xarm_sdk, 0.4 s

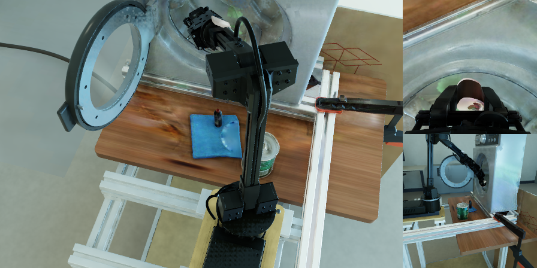R 341 168 157, 55 13 -82, 23 92 31, 32. Camera -293 1 861, 50 13 -86, 27 -96 1
arm.set_servo_cartesian([340.6, 167.6, 157.1, 159.6, 28.7, 155.9])
arm.set_gripper_position(538)

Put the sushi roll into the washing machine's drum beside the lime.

arm.set_servo_cartesian([376.7, 166.8, 135.3, 160.2, 22.7, 156.1])
arm.set_gripper_position(351)
